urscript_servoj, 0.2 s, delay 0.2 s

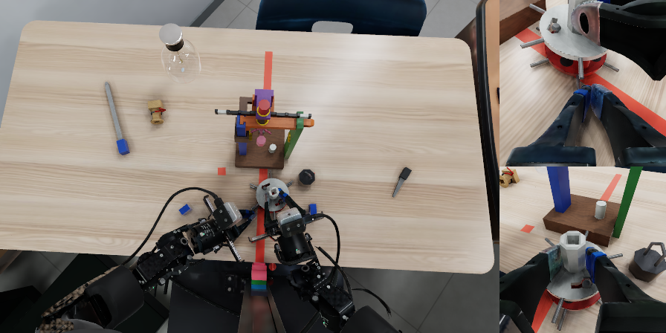R joints -8 15 -50 62 25 -18 35, 241 -29 53, 89 36 -26, 37 -93 -2, 22. L joints -4 -30 58 61 -19 -17 -22, 193 13 13, 42 -78 -46, -82 -54 16, 0. Camera 143 19 762, 22 1 -98, 6 -100 0
servoj([-0.1317, 0.2698, -0.8655, 1.0774, 0.4328, -0.3094, 0.6062]) # right
rq_move(195) # right
servoj([-0.0636, -0.5198, 1.0115, 1.0629, -0.3372, -0.2999, -0.3824]) # left
rq_move(255) # left

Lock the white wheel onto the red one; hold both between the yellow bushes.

servoj([-0.0923, 0.3609, -0.8978, 1.0763, 0.4115, -0.1767, 0.5795]) # right
rq_move(255) # right
servoj([-0.0763, -0.4969, 1.0171, 1.0310, -0.3318, -0.3043, -0.3852]) # left
